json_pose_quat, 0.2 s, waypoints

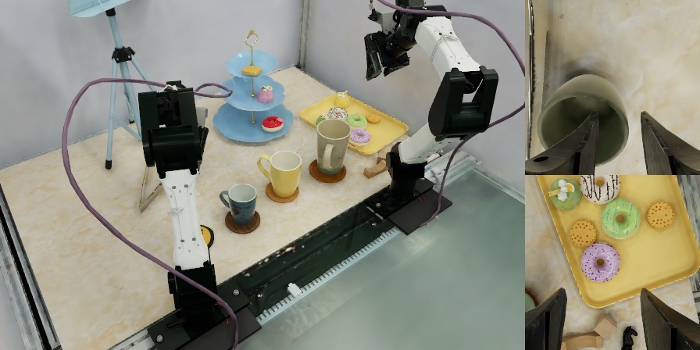R 228 -406 244, 68 -18 -71, -25 -97 0, 52. L 373 112 62, 29 -32 -90, -70 -71 3, 30. Camera -439 467 797, 61 -44 -66, -59 -81 0
{"right": {"position": [0.228, -0.406, 0.244], "rotation": [0.050, 0.916, -0.118, 0.380], "gripper": 0.052}, "left": {"position": [0.373, 0.112, 0.062], "rotation": [0.097, 0.903, -0.368, 0.202], "gripper": 0.030}}

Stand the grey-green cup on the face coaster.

{"right": {"position": [0.228, -0.406, 0.245], "rotation": [0.050, 0.916, -0.119, 0.379]}, "left": {"position": [0.368, 0.114, 0.044], "rotation": [0.097, 0.903, -0.368, 0.198]}}
